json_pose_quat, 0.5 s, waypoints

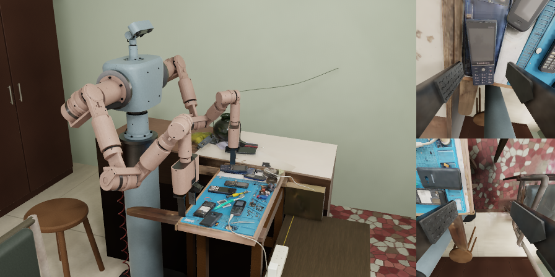R 428 -415 117, 2 1 -100, -2 -100 -1, 82. L 419 187 66, -2 0 -100, 24 -97 0, 67. Camera 948 -1612 858, -32 88 -34, 94 35 0
{"right": {"position": [0.428, -0.415, 0.117], "rotation": [0.005, -1.000, 0.008, -0.008], "gripper": 0.082}, "left": {"position": [0.419, 0.187, 0.066], "rotation": [0.001, 0.993, 0.120, -0.008], "gripper": 0.067}}

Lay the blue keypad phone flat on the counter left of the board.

{"right": {"position": [0.427, -0.415, 0.117]}, "left": {"position": [0.425, 0.193, 0.027], "rotation": [-0.002, 0.992, 0.123, -0.007], "gripper": 0.066}}
